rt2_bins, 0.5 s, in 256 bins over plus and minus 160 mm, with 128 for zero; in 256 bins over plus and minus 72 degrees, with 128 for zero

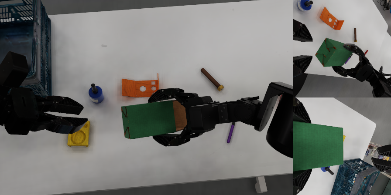R 414 -28 131, 20 81 -55, 93 2 38, 81. L 408 145 219, 6 -76 -65, -94 -27 22, 29. Camera 146 19 905, 39 -4 -92, -11 -99 0

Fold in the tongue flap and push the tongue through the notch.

0 122 123 133 76 80 154 90 118 120 145 154 142 165 180
